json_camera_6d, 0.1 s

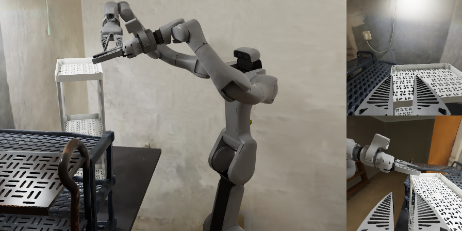R -262 -282 1759, 12 67 -73, -99 4 -12, 54. L -296 -219 1591, -94 33 -1, -13 -34 93, 54. Base. Camera 969, 0 -94 -34
{"right": {"position": [-0.262, -0.282, 1.759], "rotation": [0.049, -0.740, -0.670, -0.992, 0.045, -0.121], "gripper": 0.054}, "left": {"position": [-0.296, -0.219, 1.591], "rotation": [-0.307, -0.878, -0.367, -0.131, -0.343, 0.930], "gripper": 0.054}, "base": [0.000, 0.000, 0.000]}

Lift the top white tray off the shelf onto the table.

{"right": {"position": [-0.262, -0.282, 1.759], "rotation": [0.047, -0.740, -0.671, -0.992, 0.046, -0.120], "gripper": 0.053}, "left": {"position": [-0.296, -0.219, 1.591], "rotation": [-0.307, -0.878, -0.367, -0.133, -0.342, 0.930], "gripper": 0.053}, "base": [0.009, -0.004, 0.013]}
